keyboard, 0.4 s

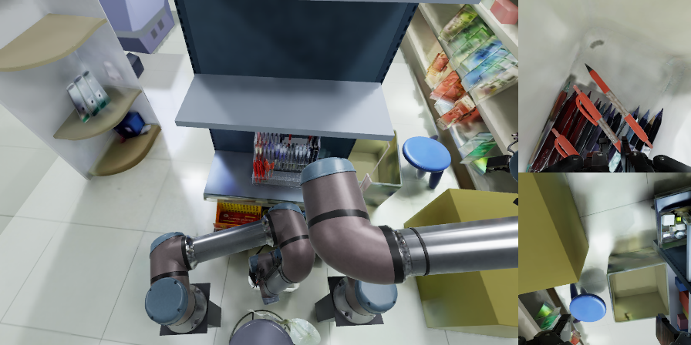R 668 566 374, 19 88 44, -93 1 38, 87. L 45 1469 293, -13 98 -12, 34 -7 -94, 16. Camera 998, -2 82 57, 100 2 0

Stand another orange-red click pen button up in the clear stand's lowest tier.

L> f6 w1 q1 z18
